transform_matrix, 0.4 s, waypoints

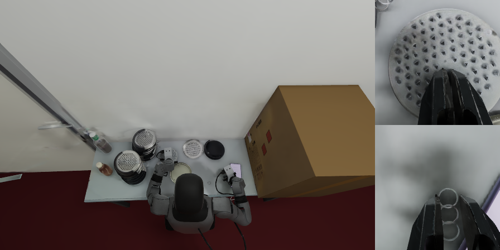R 210 -236 13, 44 22 -87, 44 -90 -1, 18. L 327 143 29, 59 10 -80, 13 -99 -2, 4. Camera -81 24 1197, 50 0 -87, 1 -100 1
right matrix: 0.783 0.438 0.441 0.210 0.378 -0.899 0.222 -0.236 0.494 -0.008 -0.870 0.013; gripper: 0.018
left matrix: 0.795 0.129 0.593 0.327 0.089 -0.991 0.097 0.143 0.601 -0.024 -0.799 0.029; gripper: 0.004

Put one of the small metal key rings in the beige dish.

right matrix: 0.782 0.439 0.442 0.210 0.379 -0.898 0.223 -0.236 0.495 -0.007 -0.869 0.013; gripper: 0.014
left matrix: 0.706 -0.434 0.559 0.261 -0.341 -0.901 -0.268 0.104 0.620 -0.002 -0.784 0.039; gripper: 0.000
